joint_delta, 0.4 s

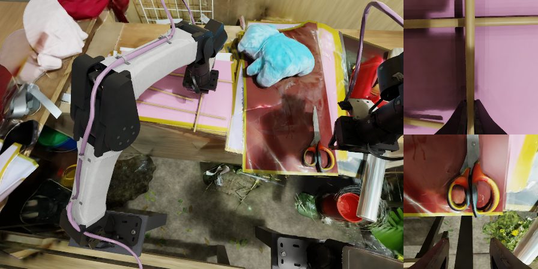R joints -7 90 68 -69 0 -4, 263 -311 133, -1 0 -100, -4 -100 0, 33. L joints -27 141 121 -63 -4 -23, 453 60 48, 14 0 -99, -8 -100 -1, 5. Camera 87 -12 585, 36 10 -93, 12 -99 -6

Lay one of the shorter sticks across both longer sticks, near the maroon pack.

R500500500500500500501 L500497478510503502495
